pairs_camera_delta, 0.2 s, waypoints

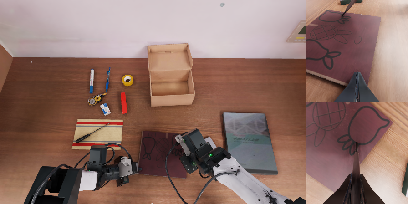R 138 217 853, -14 21 97, 85 -47 23, 11. L -56 270 876, 86 7 51, 20 87 -45, 0. Camera 921, -2 -46 -89

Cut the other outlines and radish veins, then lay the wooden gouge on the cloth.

R: position x=+8 y=+31 z=-5 rotation rx=-2.0 ry=+1.3 rz=-0.9 grip=-11 | L: position x=-10 y=+25 z=+14 rotation rx=-3.6 ry=-6.0 rz=+1.0
